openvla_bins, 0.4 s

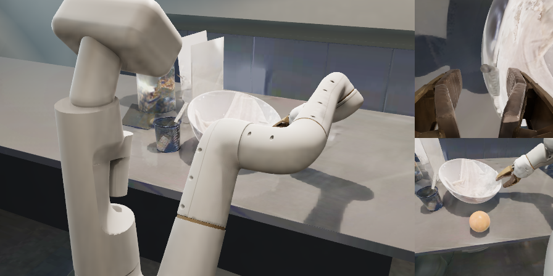R 224 4 1385, -51 46 73, -62 -78 6, 51. Camera 645, 0 -92 -40

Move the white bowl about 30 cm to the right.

116 138 143 128 127 129 57
